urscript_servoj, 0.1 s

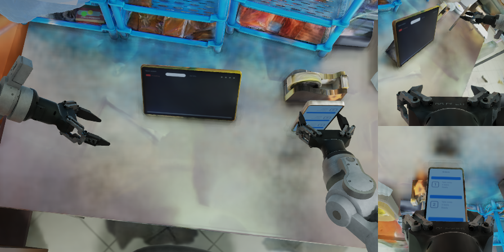R joints 23 10 -89 124 -87 4 -36, 514 -310 135, 81 8 -58, -10 99 0, 88. L joints -62 -24 126 -96 -92 30 56, 397 191 189, -6 -79 -61, -67 -43 61, 101. Camera 153 -28 1119, 29 3 -96, 11 -99 0
servoj([0.3962, 0.1704, -1.5522, 2.1598, -1.5108, 0.0757, -0.6332]) # right
rq_move(35) # right
servoj([-1.0874, -0.4223, 2.2038, -1.6744, -1.6090, 0.5292, 0.9831]) # left
rq_move(1) # left

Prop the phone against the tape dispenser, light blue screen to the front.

servoj([0.3938, 0.2058, -1.5477, 2.1264, -1.4941, 0.0674, -0.6337]) # right
rq_move(105) # right
rq_move(0) # left
